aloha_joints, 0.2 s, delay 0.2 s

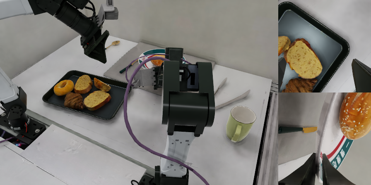R joints 24 85 45 8 -14 -98, 397 -121 153, 65 55 -52, 40 33 85, 6. L joints -45 76 84 -52 4 4, 244 62 280, 47 -53 -71, -75 -66 -1, 72. Camera -313 -374 709, 66 35 -66, 47 -88 0
[-0.779, 1.325, 1.474, -0.916, 0.073, 0.067, 0.83, 0.423, 1.485, 0.792, 0.138, -0.242, -1.718, 0.07]

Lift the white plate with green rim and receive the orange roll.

[-0.774, 1.264, 1.460, -0.990, 0.076, 0.070, 0.83, 0.487, 1.722, 1.035, 0.148, -0.147, -1.667, 0.00]
